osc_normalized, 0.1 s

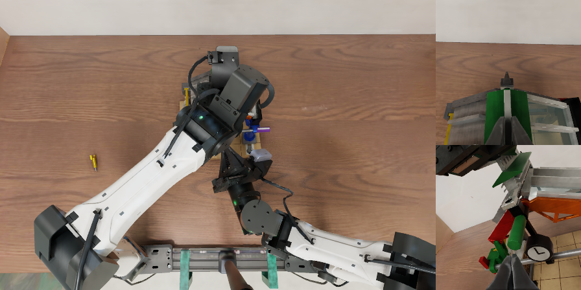R 254 11 207, 94 33 -3, 27 -81 -53, 0. L 406 24 270, 86 5 -51, 6 -100 0, 5. Camera 62 32 784, 33 -1 -94, 0 -100 0

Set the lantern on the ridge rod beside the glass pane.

[0.006, 0.002, -0.004, 0.000, 0.000, 0.000, 1.00, 0.004, -0.003, 0.001, 0.000, 0.000, 0.000, 1.00]
